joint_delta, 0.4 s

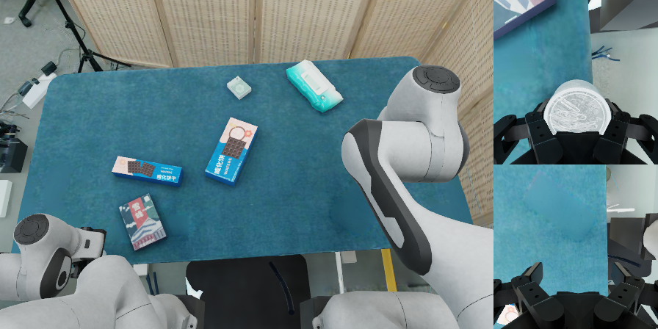R joints -1 -40 -1 -154 -1 112 45, 325 -261 310, -4 -1 -100, -100 1 4, 85. L joints -58 -16 130 -167 76 167 43, 169 471 16, -1 0 -100, -100 1 1, 62. Camera -3 24 1067, 41 0 -91, 1 -100 0

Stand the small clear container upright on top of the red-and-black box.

L919444036441323380658460
